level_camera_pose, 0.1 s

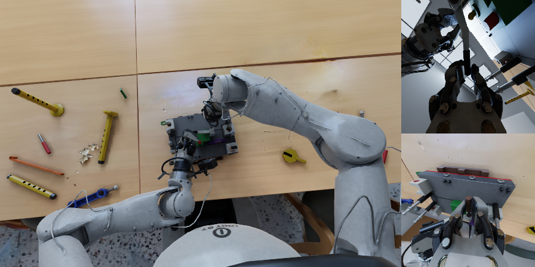R 34 794 237, -25 97 -4, 95 25 20, 12. L -47 739 155, 12 22 97, -65 76 -9, 14. Camera 909, 0 98 21, 100 0 0
R509699309475597496595525520012 L488685289512522597435576491014

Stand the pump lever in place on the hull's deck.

R509699307475597496595525520000 L488685289512522597435576491000
